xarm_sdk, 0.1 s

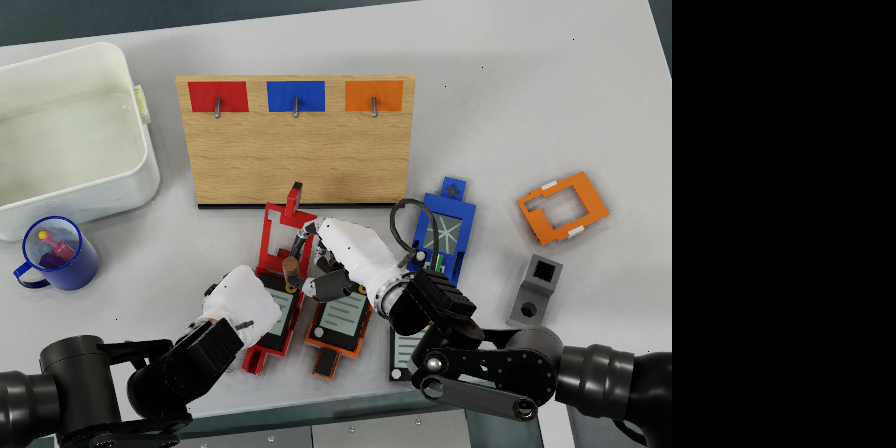R 417 28 103, 1 94 -35, 100 -2 -2, 17, tips -63 125 174, -72 164 191, -67 123 143, -86 121 132, -107 126 124. L 357 101 28, -14 15 -98, 69 -70 -20, 24, tips 30 114 191, 33 175 200, 40 128 150, 61 130 141, 81 136 135. Camera 92 -1 1117, 35 -3 -94, -8 -100 0
right.set_servo_cartesian([416.5, 28.0, 103.3, -177.5, -69.7, 86.7])
right.set_gripper_position(159)
right.move_thumb(-63.1, 124.5, 174.0)
right.move_index(-72.2, 164.4, 191.3)
right.move_middle(-66.6, 123.1, 143.3)
right.move_ring(-86.4, 121.3, 132.4)
right.move_little(-107.1, 125.8, 123.9)
left.set_servo_cartesian([356.7, 101.3, 28.4, -168.2, -0.6, 44.3])
left.set_gripper_position(222)
left.move_thumb(29.8, 113.7, 190.9)
left.move_index(33.3, 174.7, 199.9)
left.move_middle(39.8, 128.2, 149.8)
left.move_ring(60.6, 130.3, 141.1)
left.move_little(81.5, 135.6, 134.7)

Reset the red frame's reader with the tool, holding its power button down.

right.set_servo_cartesian([416.5, 28.3, 100.3, -177.8, -69.7, 87.0])
right.set_gripper_position(0)
right.move_index(-72.1, 164.3, 191.3)
left.set_servo_cartesian([353.9, 102.4, 26.4, -167.5, -0.4, 44.3])
left.set_gripper_position(202)
left.move_thumb(29.7, 113.5, 190.9)
left.move_index(33.3, 174.9, 199.9)
left.move_ring(60.6, 130.3, 141.0)
